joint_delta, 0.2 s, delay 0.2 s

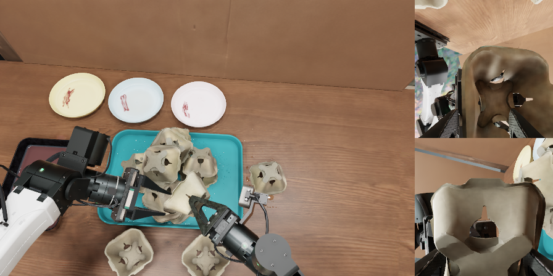R joints 39 46 15 28 -15 75, 220 -22 243, 60 80 -7, 16 -20 -97, 61. L joints -13 74 59 -54 60 -97, 217 50 245, -3 -89 -46, 95 -17 27, 39. Camera 51 -42 847, 47 2 -88, 7 -100 2

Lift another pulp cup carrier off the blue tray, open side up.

R500500500500500500460 L450475440597463370499
